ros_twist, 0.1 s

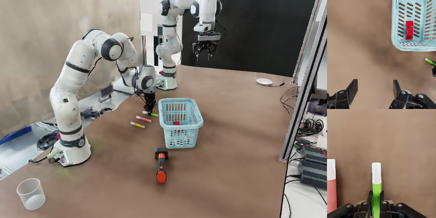R 112 38 15, 0 0 -100, -6 100 0, 14. L 427 169 422, 0 0 -100, -82 -57 0, 63. Camera 882 -1126 857, -43 75 -50, 87 49 0

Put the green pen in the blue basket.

right_twist: {linear: {x: 0.008, y: -0.001, z: 0.115}, angular: {x: 0.03, y: 0.00, z: -0.04}}
right_gripper: {position: 0.000}
left_twist: {linear: {x: 0.000, y: 0.000, z: 0.000}, angular: {x: 0.00, y: 0.00, z: 0.00}}
left_gripper: {position: 0.062}
